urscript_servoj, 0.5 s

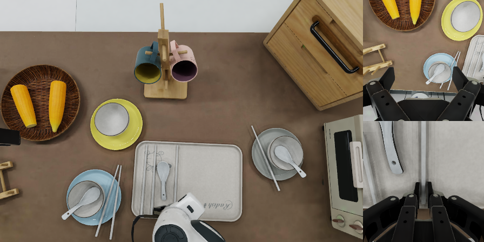R joints 37 6 14 -135 -5 139 60, 308 16 22, 0 0 -100, -5 -100 0, 14. L joints 1 -7 -3 -99 -1 91 -3, 512 389 367, 0 0 -100, 5 -100 0, 88. Camera 473 10 904, 15 -2 -99, -1 -100 2
servoj([0.6388, 0.1084, 0.2447, -2.3572, -0.0794, 2.4270, 1.0470]) # right
rq_move(214) # right
servoj([0.0119, -0.1263, -0.0464, -1.7253, -0.0215, 1.5920, -0.0463]) # left
rq_move(0) # left

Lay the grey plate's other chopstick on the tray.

servoj([0.6145, -0.0176, 0.2239, -2.4110, -0.0340, 2.3608, 0.9617]) # right
rq_move(215) # right
